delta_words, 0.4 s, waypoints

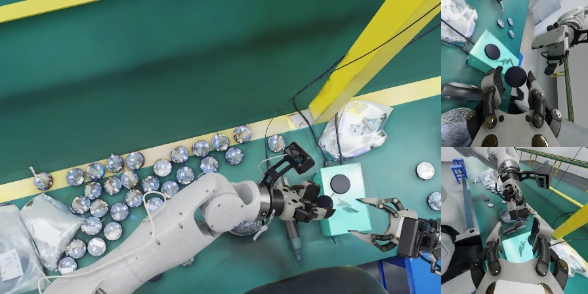R 271 952 41, -95 17 26, 25 -11 96, 60. L 215 996 66, 90 44 1, 35 -71 -61, 46. Camera 1176, 0 98 19, 100 0 0

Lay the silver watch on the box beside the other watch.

R right 65 down 5 near 15 tipnear 1 cw 1 open 1 L right 50 down 15 near 10 tipaway 11 cw 7 tipleft 14 close 17
